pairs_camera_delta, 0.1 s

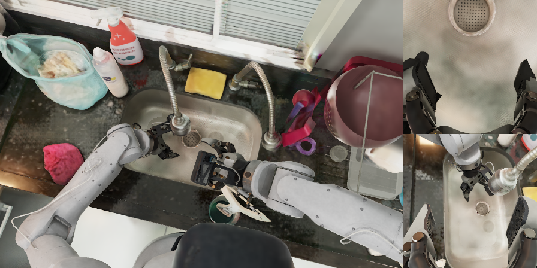R -4 61 854, -77 -21 60, 29 -95 5, 89. L -107 31 1210, 46 1 89, 44 87 -24, 91. Camera 1094, 0 -25 -97

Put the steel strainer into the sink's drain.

done
